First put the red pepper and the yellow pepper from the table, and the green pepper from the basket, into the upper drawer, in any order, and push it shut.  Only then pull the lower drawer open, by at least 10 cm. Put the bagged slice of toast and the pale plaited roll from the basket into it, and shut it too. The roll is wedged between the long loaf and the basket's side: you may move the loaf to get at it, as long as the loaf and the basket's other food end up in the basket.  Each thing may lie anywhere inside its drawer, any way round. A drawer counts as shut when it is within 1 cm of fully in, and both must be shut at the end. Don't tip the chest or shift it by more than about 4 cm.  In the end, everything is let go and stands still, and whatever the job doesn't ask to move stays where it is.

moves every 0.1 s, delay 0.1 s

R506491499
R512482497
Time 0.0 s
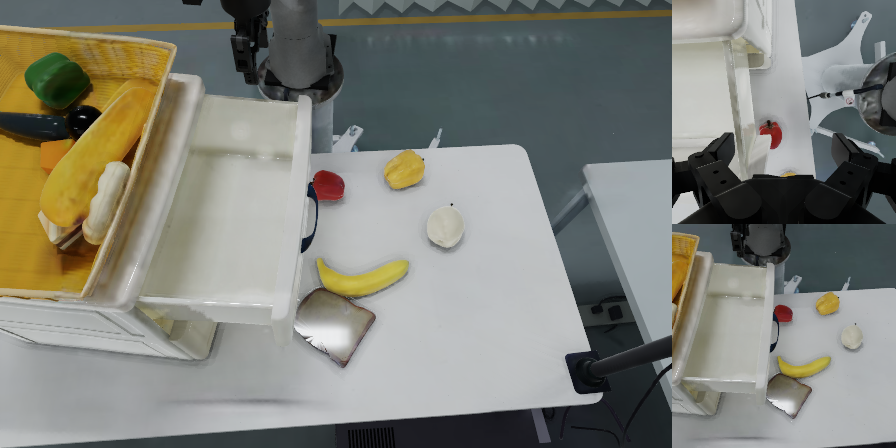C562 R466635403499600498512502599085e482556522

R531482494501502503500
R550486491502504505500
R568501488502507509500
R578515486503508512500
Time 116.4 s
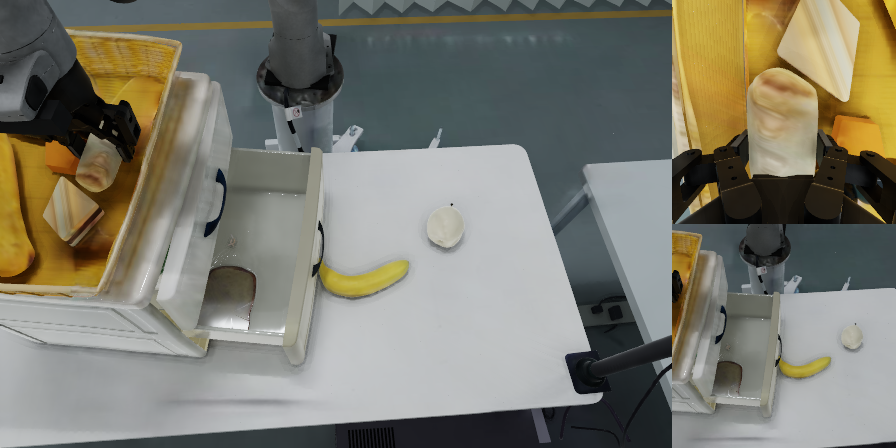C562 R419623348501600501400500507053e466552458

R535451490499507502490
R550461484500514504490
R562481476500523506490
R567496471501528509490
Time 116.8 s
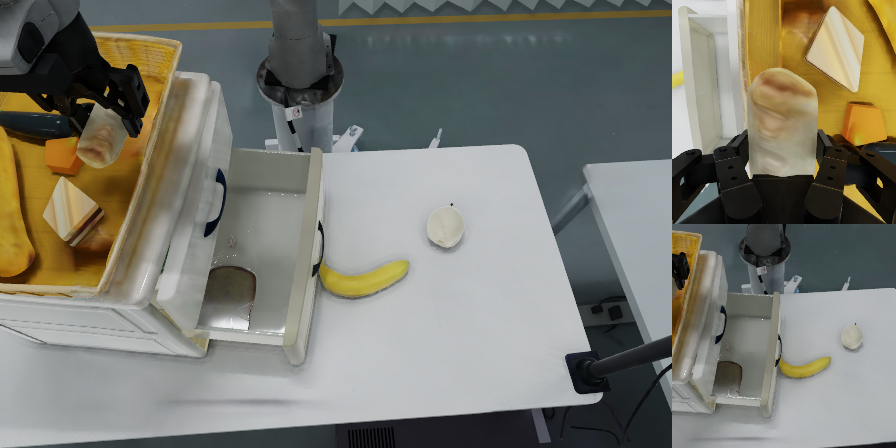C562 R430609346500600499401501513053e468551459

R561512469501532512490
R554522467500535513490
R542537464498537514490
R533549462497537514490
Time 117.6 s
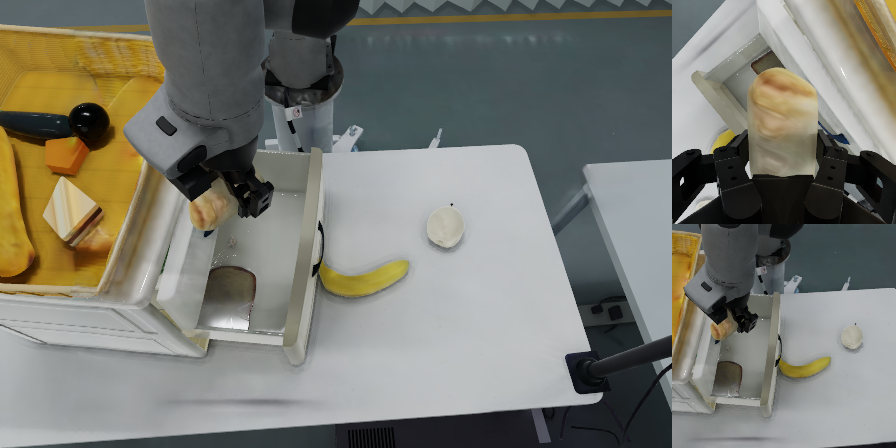C562 R463629330484599503431487571053e475556448

R502574482496516509490
R499574485496509507490
R495574489497505505490
R493574492497503505490
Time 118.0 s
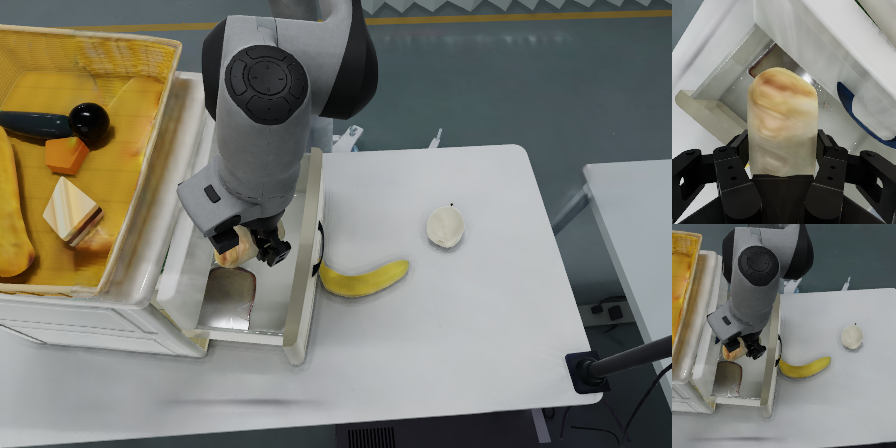C562 R467652326480598504444485581053e476561440

R489573493498502505490
R487571494498502505490
R483567494498502507490
R479564494497501508490
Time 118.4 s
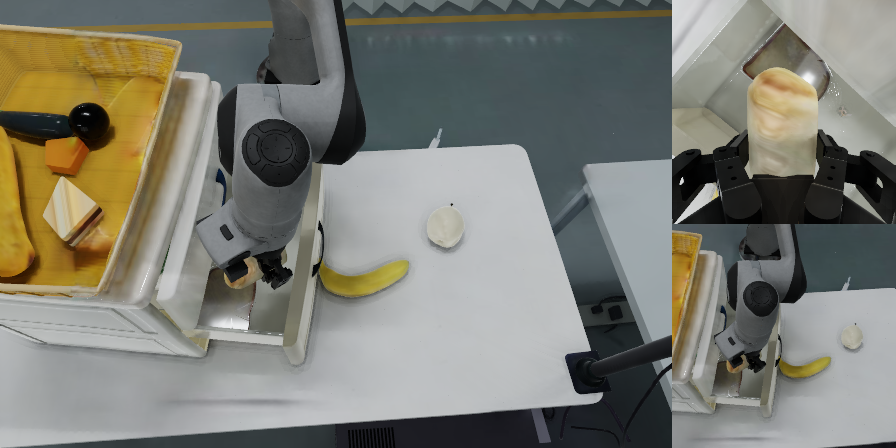C562 R465675326479598505445484582053e475565433

R476558494497501509490
R475554494498501509490
R477549494498501509490
R480545492498500509490
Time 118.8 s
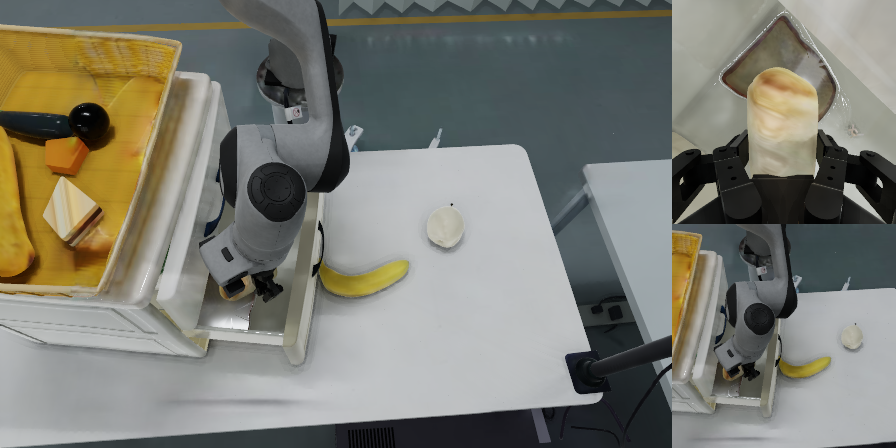C562 R458692327473596505446481582053e475571427

R485540491497500508490
R490536491497500506490
R494524490497500505490
R497514489497500504490
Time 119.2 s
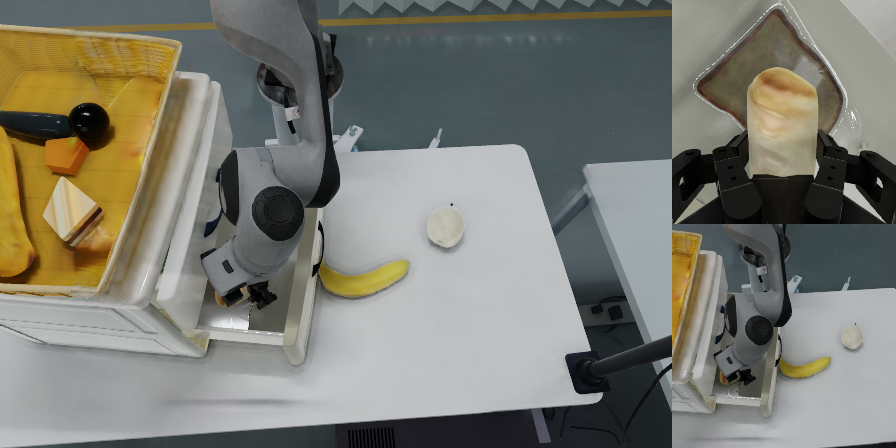C562 R453704328469595506447478582053e475576422

R498505488497500504515
R498501487497500504515
R498501488497501504515
R498501488497501504510
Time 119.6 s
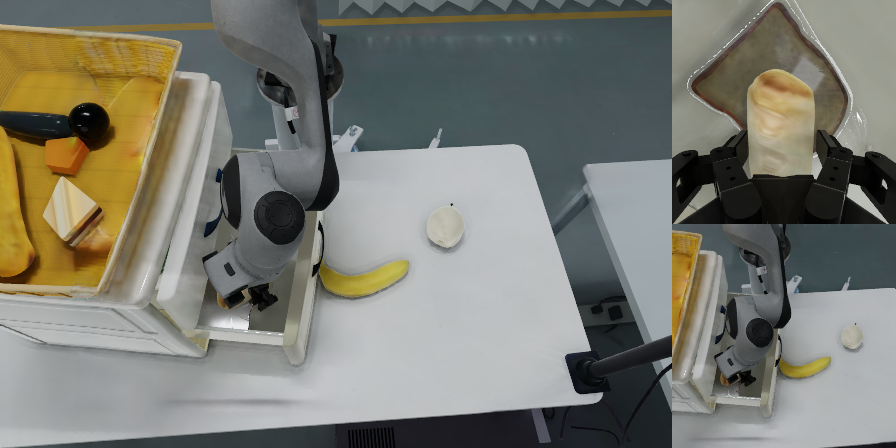C562 R453706328469595506447478582063e475578421

R499503490498501503500
R499504493
R499505496
R499503498
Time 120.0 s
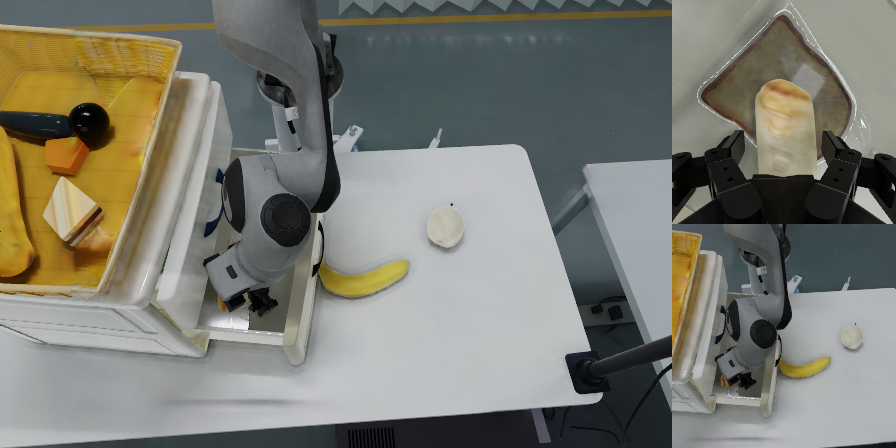C562 R453706326466594504448478583068e475578420

hold
hold
R500498501
R500498502
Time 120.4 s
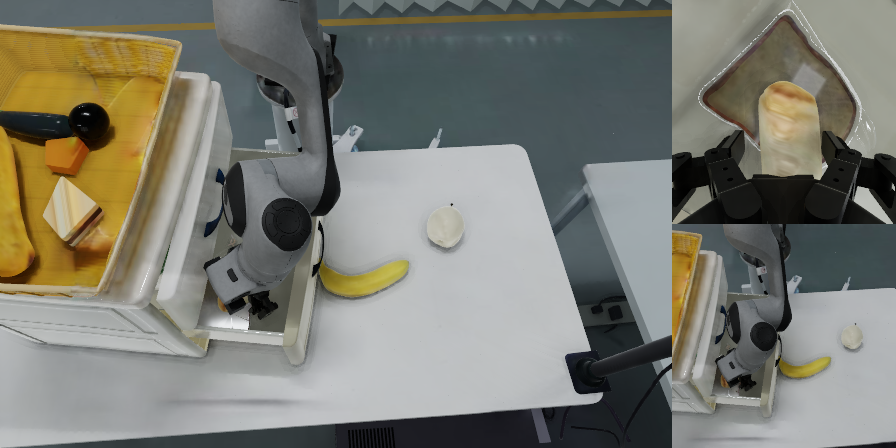C562 R453707325465594504449478583068e475580419

R500498502
R500498502
R500498502
R500498503
R500498502
R500498502
R500498502
R500498502
R500498502
R500499502
R501499502
R501500502
R501500502
R500500502
R500501502
R500500502
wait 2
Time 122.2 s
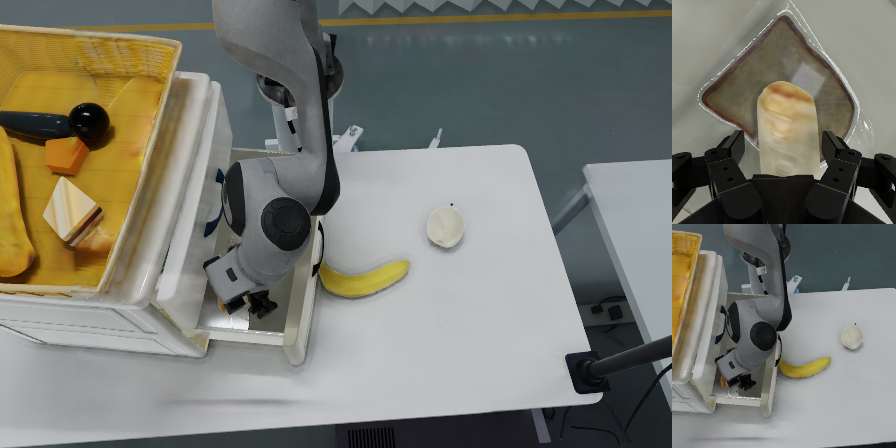C562 R453707325466594504449477583068e475579419

hold
hold
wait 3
R506485499499499497500
R511469498499499495500
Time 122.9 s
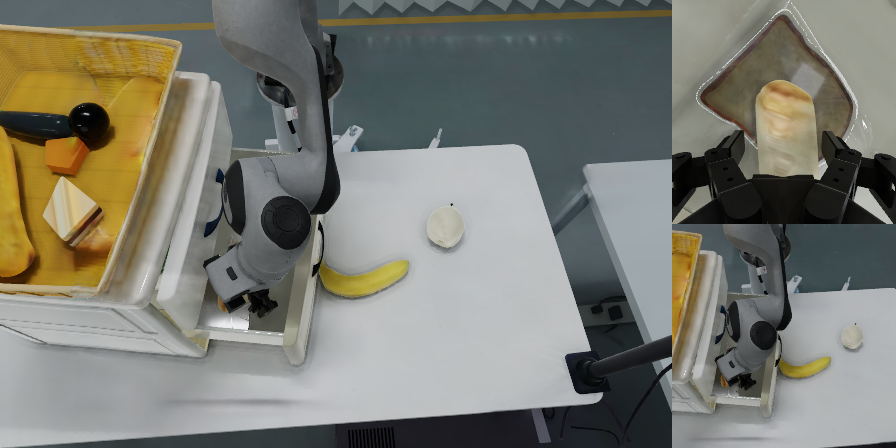C562 R453706325466594504449478583068e475578420

R520452498499499493500
R526440500500499492500
R532432502501500491500
R536430503501500491500
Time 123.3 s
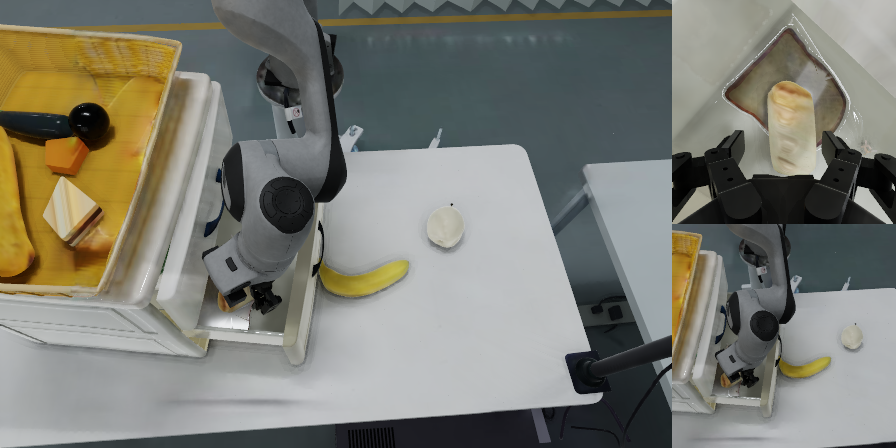C562 R457693323469595502448481583068e475573425

R540432505501501493491
R543436505501501495491
R547455509500507501492
R552473512499513506500
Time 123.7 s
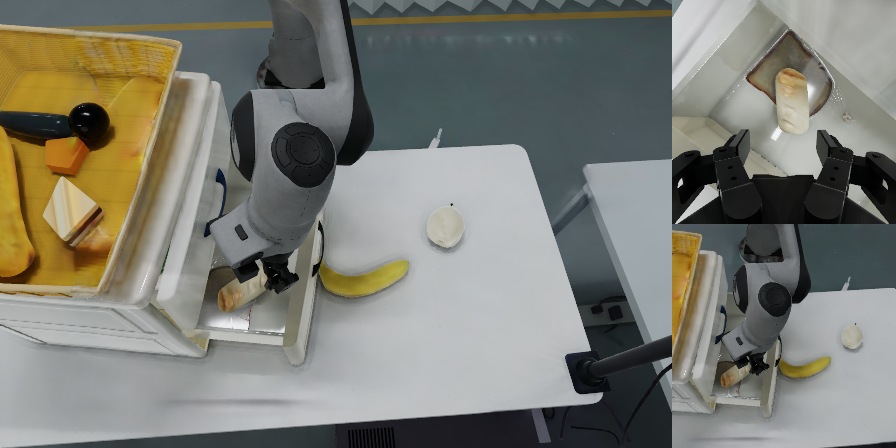C562 R467671325472596501448484584059e477565434

R557498516495522512500
R557515519493527518500
R554525520489530522500
R551530520487531524500
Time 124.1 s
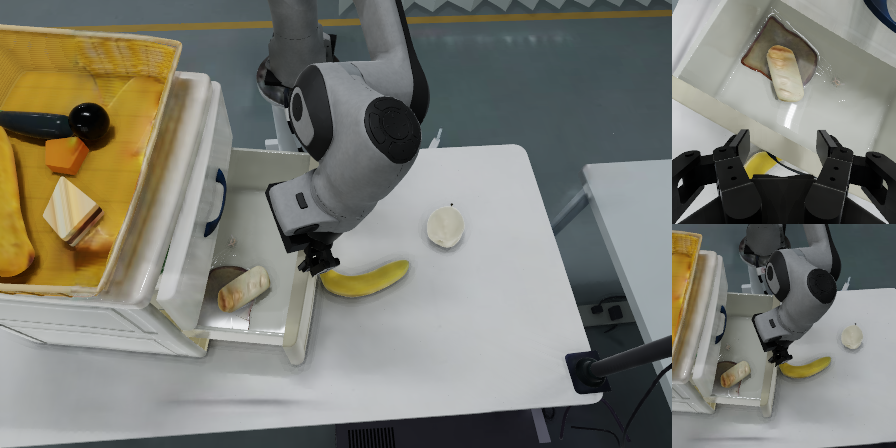C562 R484667331461592503469484594059e484563437

R548532518486529523500
R545533516486526522500
R529534510488519517500
R515535504491514513500
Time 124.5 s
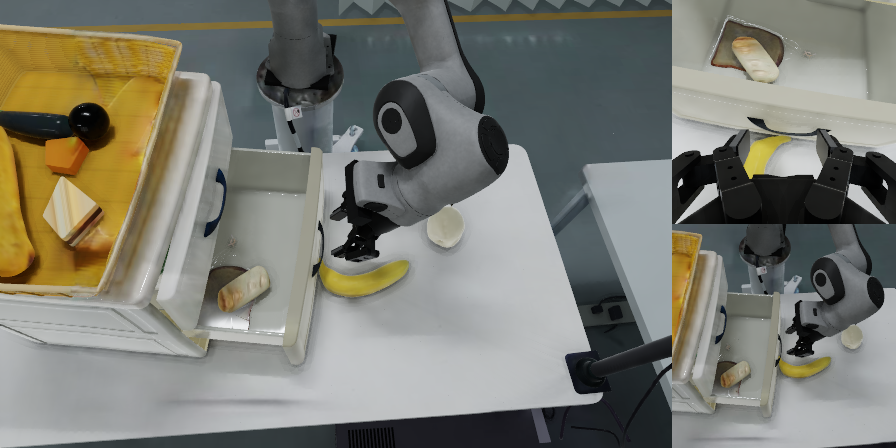C562 R499675340442581506501493600059e494567435

R490535499495508508500
R471534496497505504500
R462526495498503502500
R461518496
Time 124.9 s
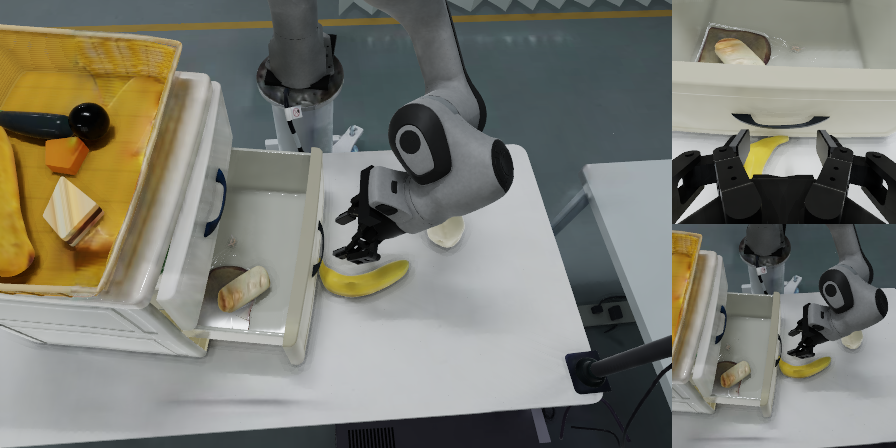C562 R498684343436577507509499600059e498570432

R461511499
R461505500
R448502503
R428501506
